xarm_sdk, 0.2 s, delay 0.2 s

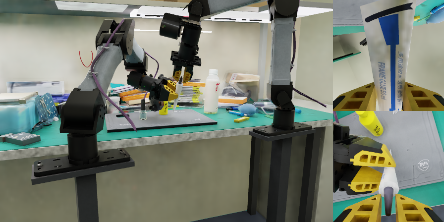R 244 -68 167, 45 -2 -89, -41 -89 -18, 11. L 278 -68 111, -61 -73 -31, 64 -68 34, 24. Camera -582 382 238, 89 -42 -19, -43 -90 -1
right.set_servo_cartesian([243.7, -68.3, 167.4, -168.4, -24.1, -29.4])
right.set_gripper_position(102)
left.set_servo_cartesian([277.8, -67.5, 111.0, 132.0, 62.4, -1.3])
left.set_gripper_position(223)

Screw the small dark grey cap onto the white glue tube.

right.set_servo_cartesian([247.9, -68.0, 158.5, -155.6, -11.6, -68.3])
right.set_gripper_position(42)
left.set_servo_cartesian([278.1, -66.5, 106.0, 134.1, 61.8, 0.7])
left.set_gripper_position(124)
